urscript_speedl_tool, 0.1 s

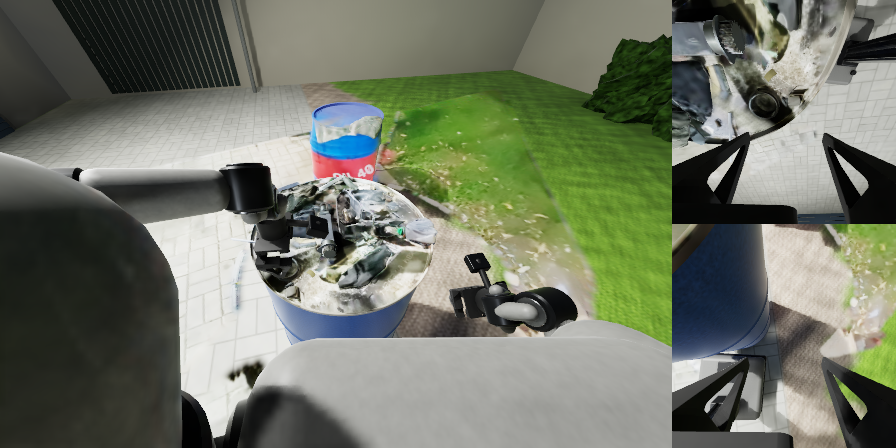R 355 573 283, 8 85 52, 99 -15 9, 89. L -127 422 307, 0 100 0, 10 0 -99, 89. Base. Camera 556, 0 72 70, 100 0 0

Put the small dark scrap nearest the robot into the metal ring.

speedl(in_tool([0.000, 0.000, 0.000, 0.00, 0.00, 0.00]), a=5) # right
rq_move(2) # right
speedl(in_tool([0.062, 0.023, -0.012, 0.01, 0.13, 0.18]), a=5) # left
rq_move(125) # left
set_base([0.000, 0.000, 0.00])
